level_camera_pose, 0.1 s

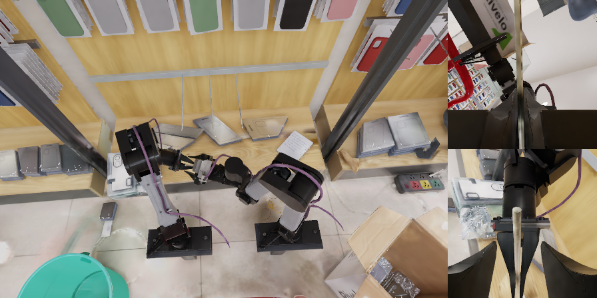R -144 859 405, -95 1 30, 27 -43 86, 50. L -121 915 424, 89 45 -6, 28 -44 85, 6. Camera 1282, -2 88 48, 100 2 0
R464715351405501530527457586050 L470729356589545494528456585006

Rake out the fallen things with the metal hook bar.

R465714351405506531526457586050 L470730356587549496528457586000
